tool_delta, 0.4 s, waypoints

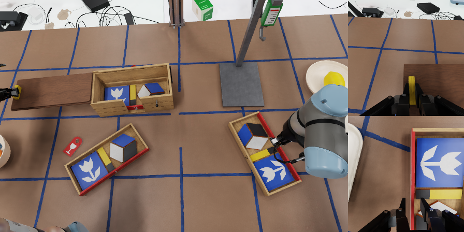R 330 754 235, 0 100 -1, -93 0 -36, 29. L -603 663 413, -6 77 63, 99 0 10, 13. Camera 798, -4 91 42, 100 5 0

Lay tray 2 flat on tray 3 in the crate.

R500500514500500500499 L500500500500500500487
